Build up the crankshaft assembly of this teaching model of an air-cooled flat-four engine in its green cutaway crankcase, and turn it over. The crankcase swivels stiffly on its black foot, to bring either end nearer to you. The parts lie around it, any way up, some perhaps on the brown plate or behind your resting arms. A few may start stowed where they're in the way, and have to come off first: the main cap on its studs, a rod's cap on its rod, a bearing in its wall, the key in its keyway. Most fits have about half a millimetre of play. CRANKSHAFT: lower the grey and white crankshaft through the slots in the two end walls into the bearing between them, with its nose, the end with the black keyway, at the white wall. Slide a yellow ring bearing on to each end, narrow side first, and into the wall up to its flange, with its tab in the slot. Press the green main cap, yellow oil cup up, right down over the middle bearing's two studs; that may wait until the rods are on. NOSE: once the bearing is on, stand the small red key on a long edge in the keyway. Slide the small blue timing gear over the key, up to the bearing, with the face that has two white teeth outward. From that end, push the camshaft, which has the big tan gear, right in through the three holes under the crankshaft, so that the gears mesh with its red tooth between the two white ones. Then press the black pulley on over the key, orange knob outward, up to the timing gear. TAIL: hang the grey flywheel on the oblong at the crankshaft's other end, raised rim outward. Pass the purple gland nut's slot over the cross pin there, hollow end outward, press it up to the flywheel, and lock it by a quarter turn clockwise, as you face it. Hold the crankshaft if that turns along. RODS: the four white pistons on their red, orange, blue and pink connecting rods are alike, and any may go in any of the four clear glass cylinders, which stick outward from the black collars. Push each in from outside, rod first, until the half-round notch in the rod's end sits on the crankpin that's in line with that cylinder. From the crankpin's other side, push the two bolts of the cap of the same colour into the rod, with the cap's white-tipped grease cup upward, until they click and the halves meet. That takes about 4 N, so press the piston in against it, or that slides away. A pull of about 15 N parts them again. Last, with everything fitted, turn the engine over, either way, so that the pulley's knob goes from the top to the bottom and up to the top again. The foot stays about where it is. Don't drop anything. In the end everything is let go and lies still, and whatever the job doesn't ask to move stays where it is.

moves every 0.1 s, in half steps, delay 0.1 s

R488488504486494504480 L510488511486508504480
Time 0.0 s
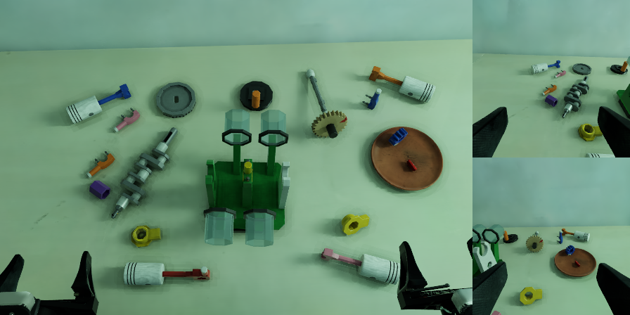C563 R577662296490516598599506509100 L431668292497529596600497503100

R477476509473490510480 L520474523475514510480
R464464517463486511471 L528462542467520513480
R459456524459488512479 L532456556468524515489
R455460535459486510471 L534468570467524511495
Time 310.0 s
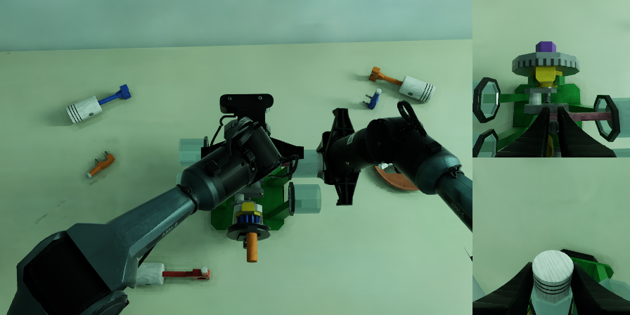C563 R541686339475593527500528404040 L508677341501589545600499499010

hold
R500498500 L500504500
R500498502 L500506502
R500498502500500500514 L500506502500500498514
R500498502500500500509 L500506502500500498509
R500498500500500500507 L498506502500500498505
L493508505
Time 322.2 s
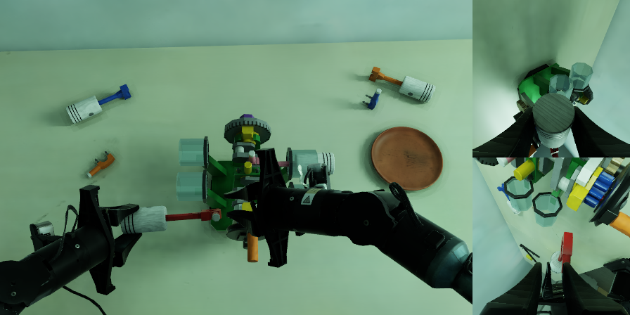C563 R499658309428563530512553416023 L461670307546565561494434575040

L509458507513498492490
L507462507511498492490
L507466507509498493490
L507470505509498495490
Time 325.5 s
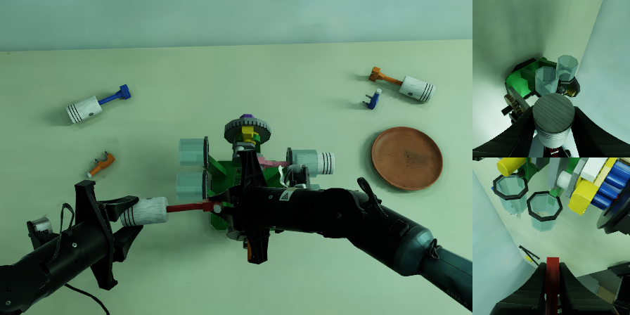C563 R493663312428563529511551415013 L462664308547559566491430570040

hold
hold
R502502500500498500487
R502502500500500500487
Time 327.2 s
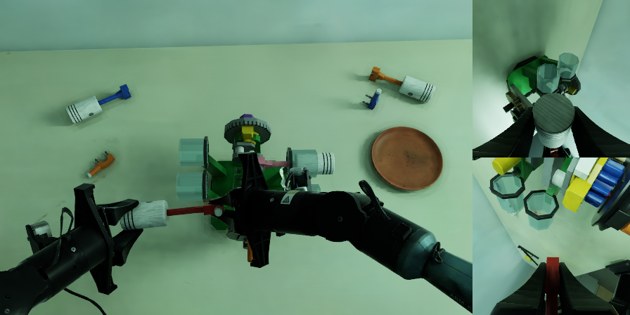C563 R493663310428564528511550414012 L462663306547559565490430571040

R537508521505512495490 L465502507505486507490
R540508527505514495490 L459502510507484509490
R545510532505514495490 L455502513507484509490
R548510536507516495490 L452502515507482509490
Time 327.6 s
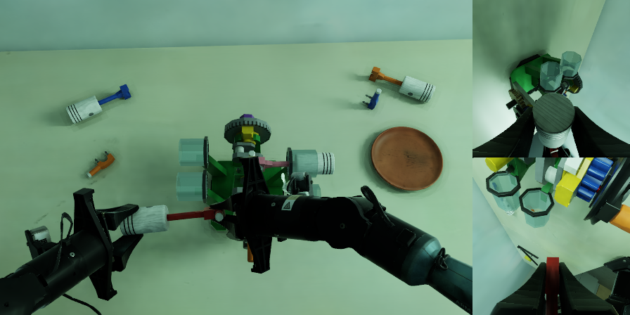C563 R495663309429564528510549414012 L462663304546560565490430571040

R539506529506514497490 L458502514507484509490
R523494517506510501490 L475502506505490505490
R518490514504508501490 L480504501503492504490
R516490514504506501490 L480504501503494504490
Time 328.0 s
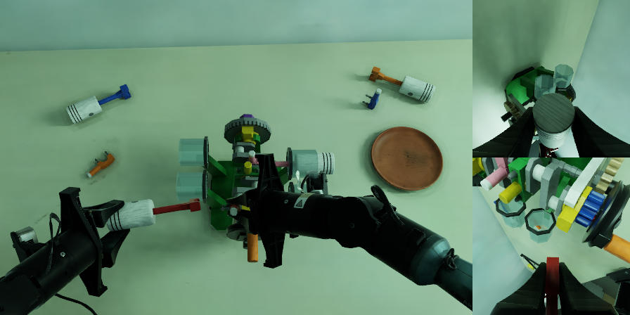C563 R500665311433566532508550414012 L457663306540559570488428568040

R512490512504506501490 L482504503501494504490
R510492511504504501490 L488506502
R507492509504504501490 L494506499
R507492509504504501490 L494504501
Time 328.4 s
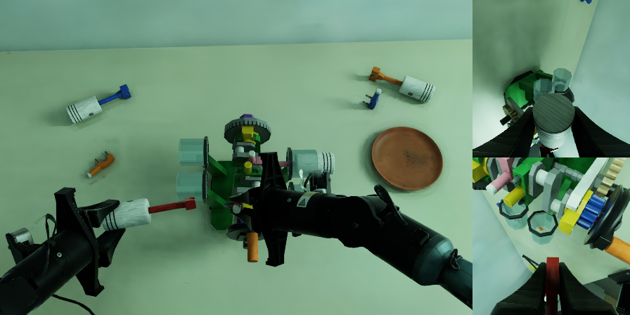C563 R501665312433566533507550414012 L455663306538559571488427568040

R507492507 L492504501
R505492507 L492502501
R503496508 L494502501
R503498506 L496502501
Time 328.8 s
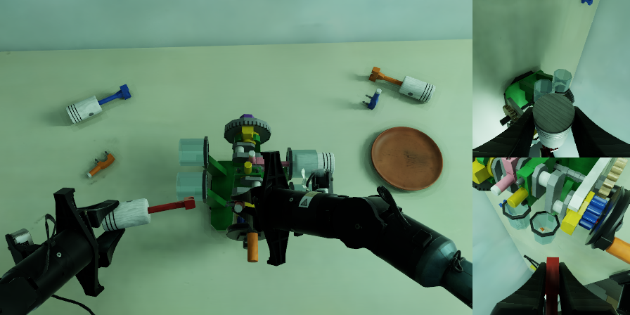C563 R502664312433566535506551414012 L455663306538560571487428568040

L496502501
hold
hold
hold
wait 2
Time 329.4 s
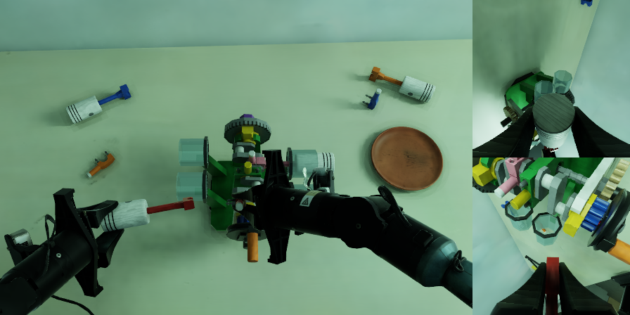C563 R502664313433565536505552415012 L454663306537560571488427568040

hold
R526510498492506501490 L489490524494504503490
R554522498484512500490 L478480546487508508490
R566528496480514501490 L478472556485512508490
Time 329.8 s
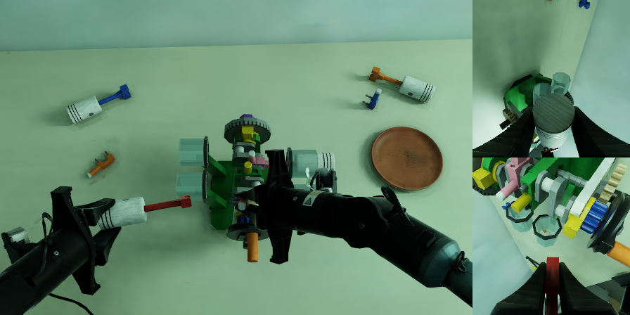C563 R504665313434566536503551414012 L453662308535561571489427568040

R571532488478514501490 L478492556476514503490
R572534481476514501490 L473514550472514502490
R574534479474516504490 L470528547468514503490
R573536477472516504490 L471544539465514499490
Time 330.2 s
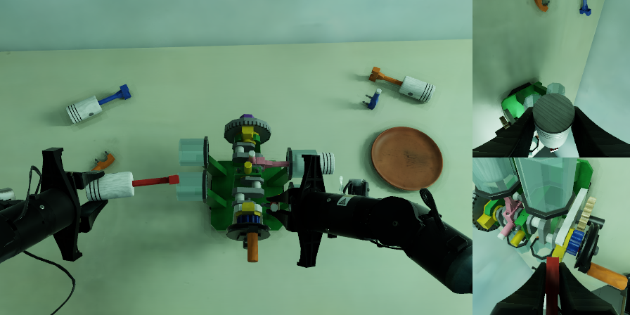C563 R517670313438569536494541409012 L447661318537570561494436577040

R572536478473518506490 L472552532467514495490
R567536476475516506490 L475556526467512493490
R566540484477516507490 L479560519468512490490
R565542491477516507490 L480562517468510488490
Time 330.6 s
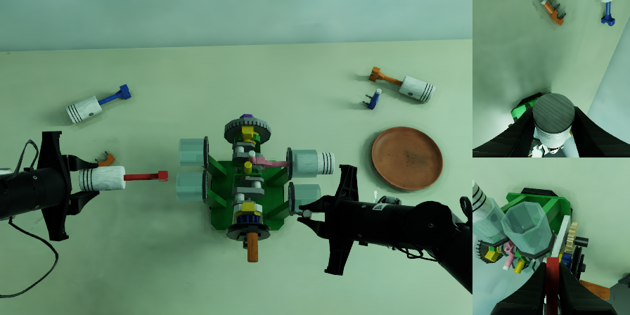C563 R531676311440573534481529406012 L441670325540579547497450587040

R564544495477516507490 L482564513470510486490
R563546501479516507490 L497560508474510488490
R561552505479516507490 L515554504478510489490
R562552507481514509490 L527550502480508489490
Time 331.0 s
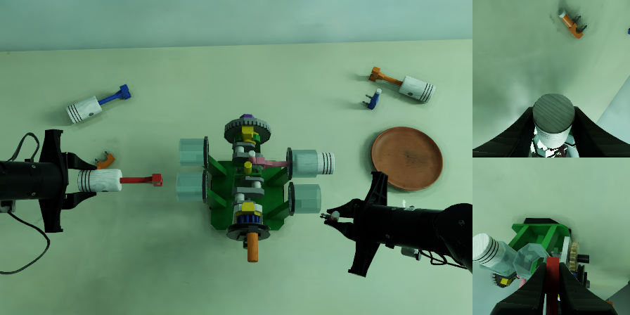C563 R543682312442574534470519407012 L437680328545583534498463593040

R560552510483514510490 L524532501486506490490
R560550510485514510490 L520514499493504493490
R558550510485512510490 L516500502497504494490
R560550508488512512490 L514498502497502494490
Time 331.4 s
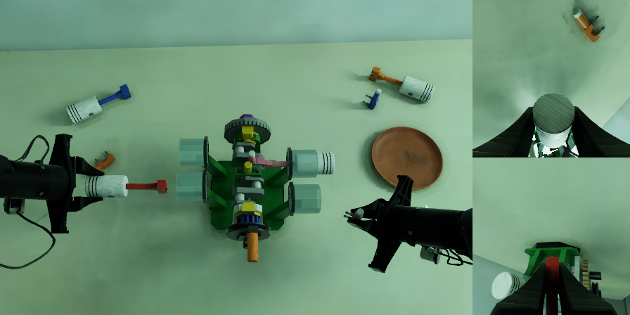C563 R555690315444575535460512409012 L439686327547584527499469595040

R555548504490512514490 L514498502497502494490
R547542501492512513490 L514498500497502494490
R534534499494510513490 L512498498497502494490
R520532495494506513490 L510498497
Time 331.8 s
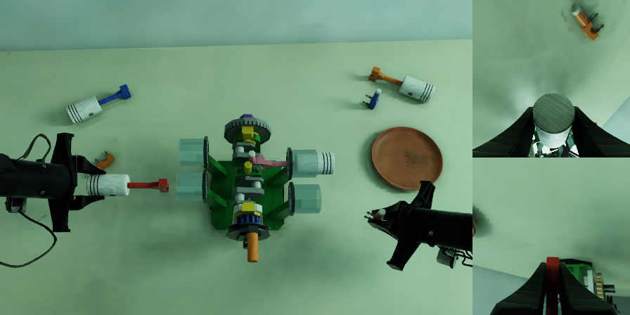C563 R566698316444574537452507413012 L439686328548583527499469595040

R509532495495504511490 L506500497
R501530494495502511490
R499524494497502508490
R499520494497502508490
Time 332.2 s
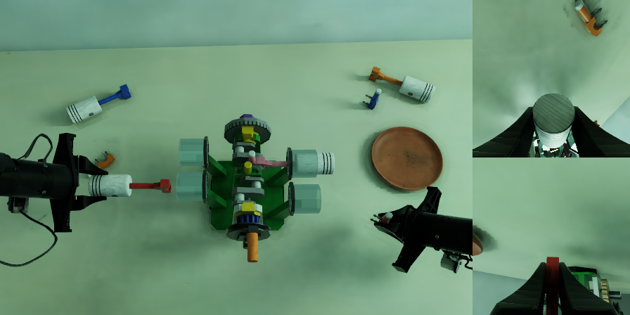C563 R569703316444573538449505414012 L440686328550583526499470596040

R499518494497502508490
R499520494495502509490
R497518494495502509490
R495516495497502508490
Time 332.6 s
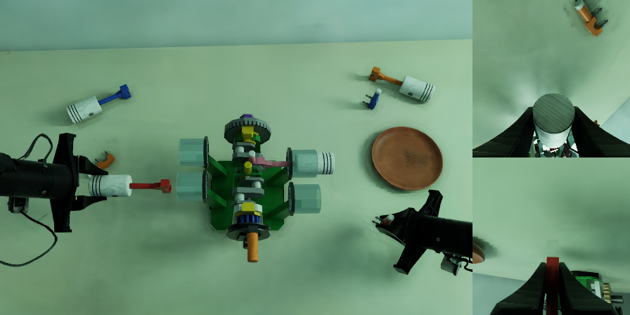C563 R571706316443573539448504415012 L440686328550583526499470596040

R493510495497500507490
R491506495497500507490
R491504495497500507490
R491504495497500507490
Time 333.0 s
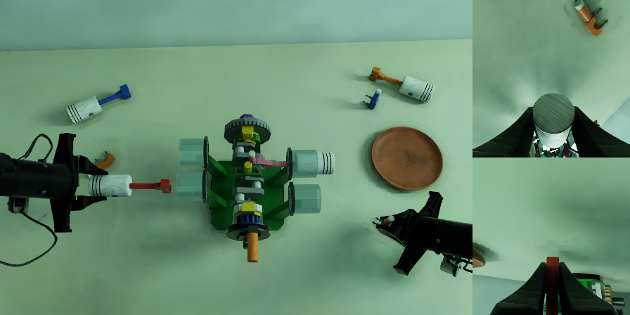C563 R571707316443573539447504415012 L440686328550583526499470596040

R491504495497500507490
R491502493497500507490
R491500495497500507490
R493498497
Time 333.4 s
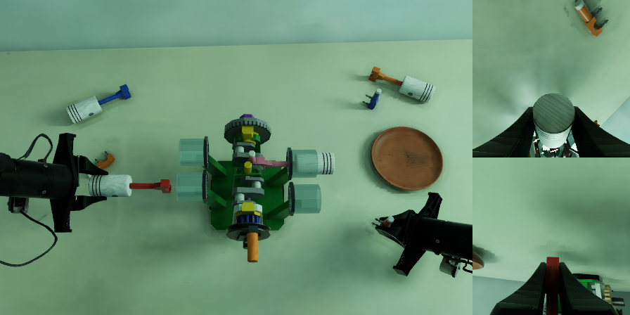C563 R571707316442572538447503415012 L440686328550583526499470596040

R496500499
hold
hold
hold
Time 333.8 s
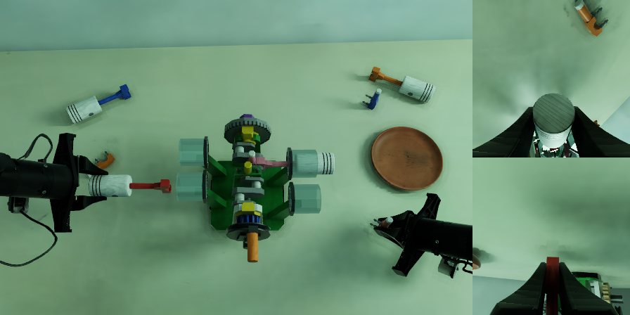C563 R570707316441571538447501415012 L440686328550583526499470596040

R500506500
R500512500
R500516500
R500512500
R502510500
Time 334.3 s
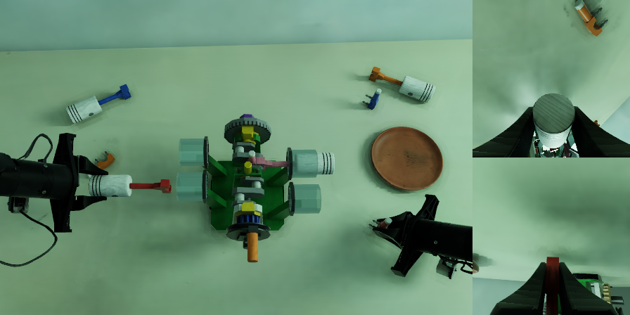C563 R570709316440571538447500415012 L440686328550583526499470596040

R502510500
R502510500
R502510500
R502508500
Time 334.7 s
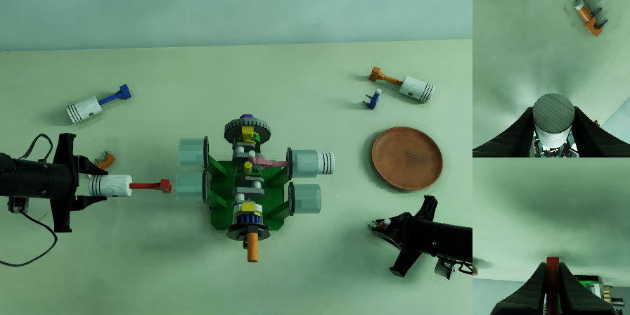C563 R570710316440571538447500415012 L440686328550583526499470596040

R502508500
R502508500
R502508498
R504508497
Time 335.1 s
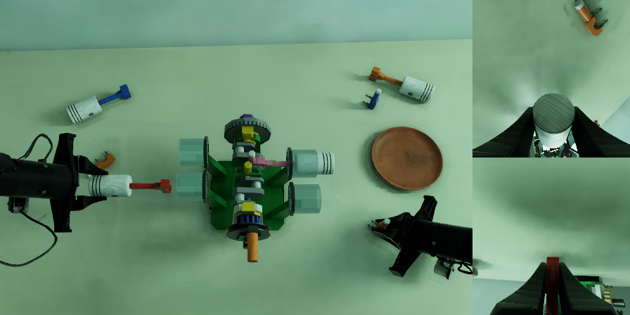C563 R570710316440570538447501415012 L440686328550583526499470596040

R504508497
R500500500500500500490
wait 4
R500498500
R500498500500500500514
R500498500500500500511
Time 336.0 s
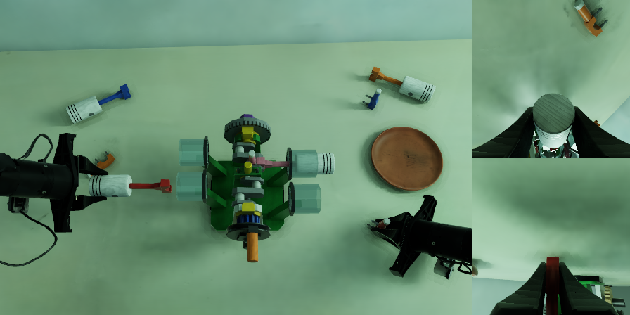C563 R570710316440570538447501415014 L440686328550583526499470596040

R500498500500500500507
hold
hold
hold
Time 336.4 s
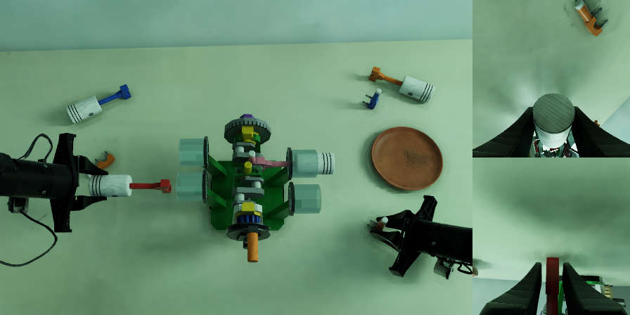C563 R570710316440570538447501415023 L440686328550583526499470596040

R509488495
R519478489
R530466482
R535458475
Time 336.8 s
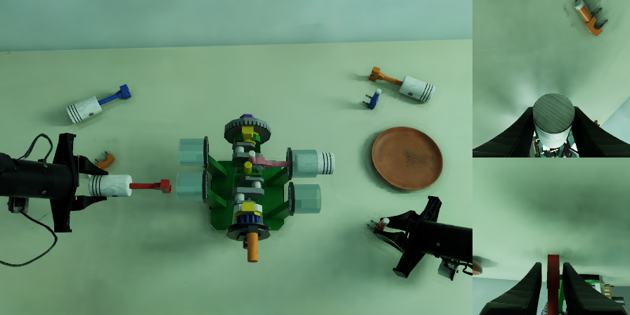C563 R572709315441571539446500416023 L440686328550583526499470596040

R533436479502494500500
R530416486502492500500
R514434496500492500500
R500460498498494498500
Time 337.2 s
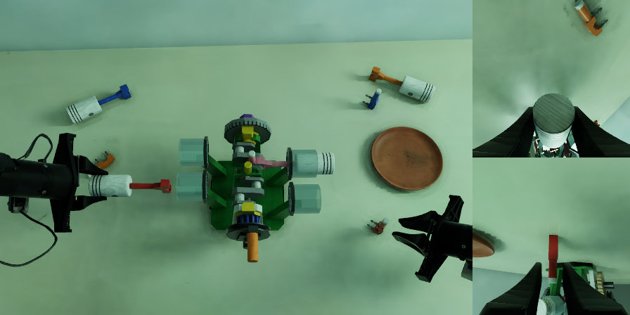C563 R577699312440570538448501415023 L440686328550583526499470596040

R490480503
R487486508499496496500
R491490507
R497492508
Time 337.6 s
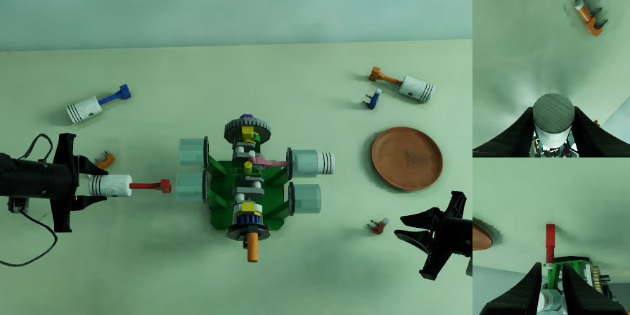C563 R576695312439571535449499414023 L440686328550583526499470596040

R501494506
R503494508
R503496508
R503496506
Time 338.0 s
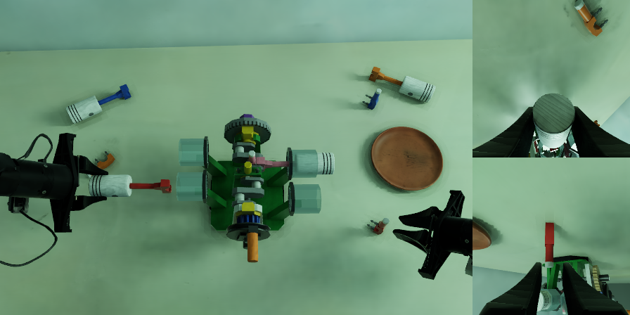C563 R576695312439571535450499414023 L440686328550583526499470596040

R503496506
R501498504
hold
hold
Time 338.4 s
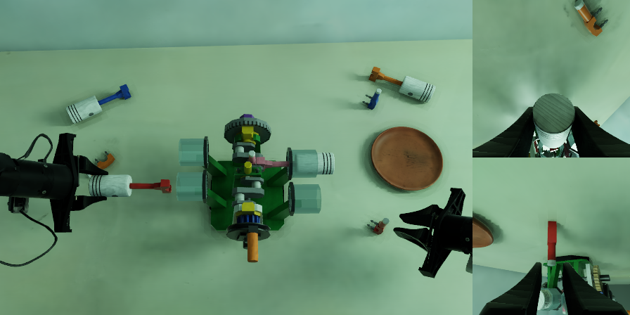C563 R576695312440571535450500413023 L440686328550583526499470596040

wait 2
R489510508500502502500
R480518513500504502500
R474522516501506504500
R475526512499506504500
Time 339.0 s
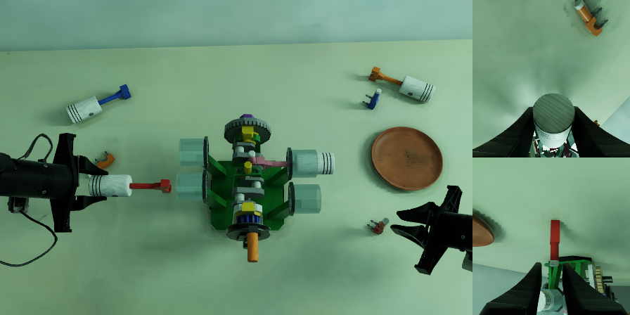C563 R574695314440571537450502414023 L440686328550583526499470596040

R479526507
R482524503
R484522500
R486518500
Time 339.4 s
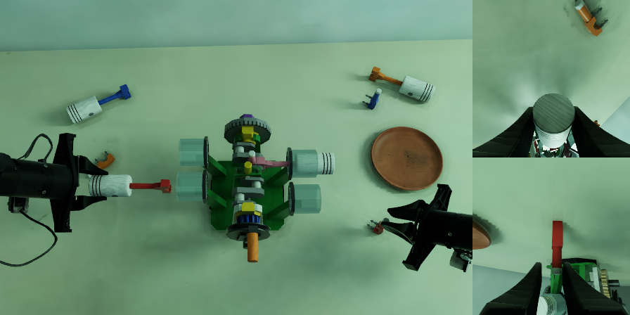C563 R571698316441571538448502415023 L440686328550583526499470596040

R486518500
R486520500
R488518498
R491514495
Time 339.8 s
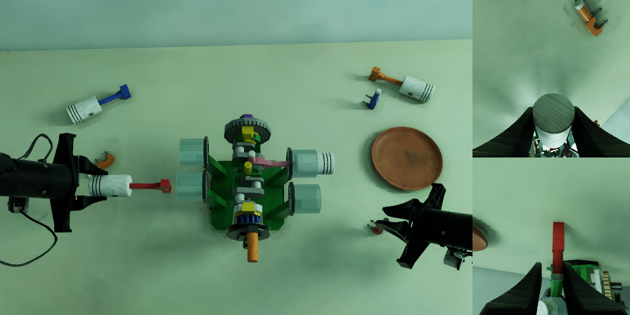C563 R570700318441571538448503415023 L440686328550583526499470596040

R495510493
R495510493
R495510491
R495508493496500503486
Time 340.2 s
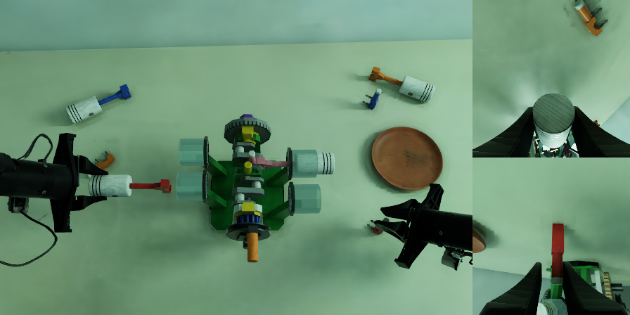C563 R569701318441571538448502415023 L440686328550583526499470596040

R497504496498500502486
R500502498500500500494
hold
hold
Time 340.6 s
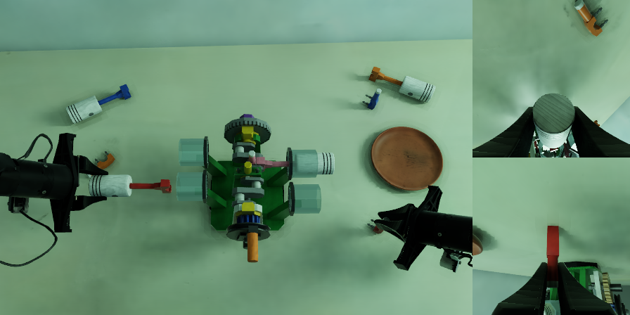C563 R569701317440571537448501415011 L440686328550583526499470596040

hold
R500500500500500500489
R500500498500500500489
R500500500500500500490
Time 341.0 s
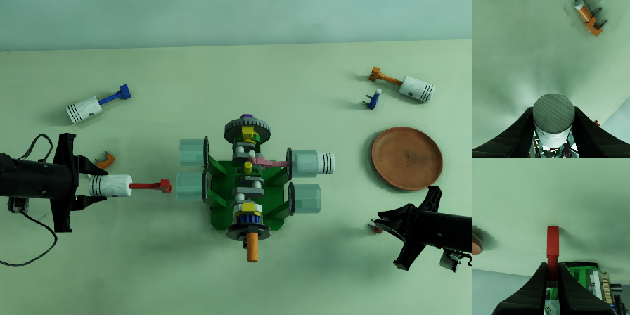C563 R569701317440571538448501415011 L440686328550583526499470596040

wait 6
R498474502
R499448506502498500490
R492418529508494499490
R485400553516488498490
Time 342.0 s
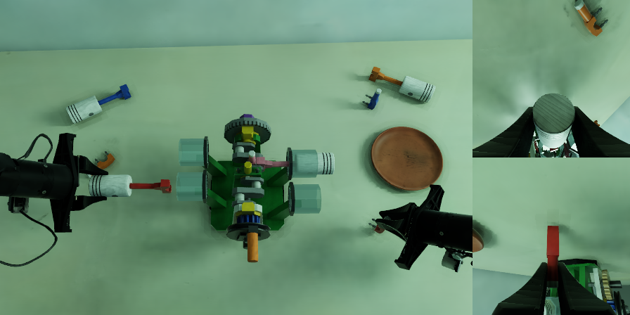C563 R569698317440571537448501415011 L440686328550583526499470596040

R474390568522484497490
R464386574525480494490
R454384571526478496490
R445382567526478496490
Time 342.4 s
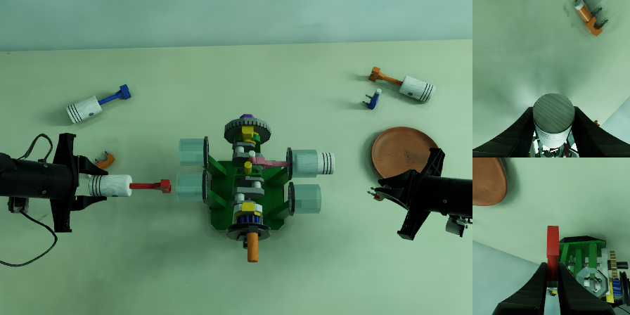C563 R565683328439569539456512411011 L440686328550583526499470596040

R431386554522476499490
R421388544520476499490
R417408524512476502490
R419426510507478503490
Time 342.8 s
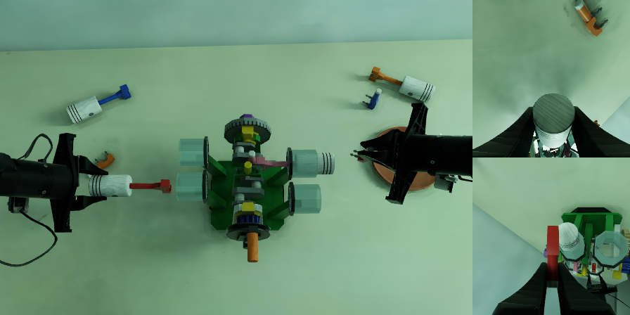C563 R554667338434565538468523408011 L440686328550583526499470596040

R421442501500478502490
R420464491492478501490
R417482482486478502490
R418494476484478502490
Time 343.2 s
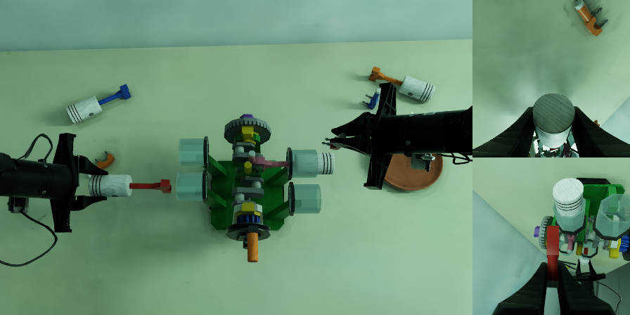C563 R540659338429564529480521404011 L440686328550583526499470596040

R421504471482480501490
R429508470482482499490
R439510470481484497490
R450506477486486498490
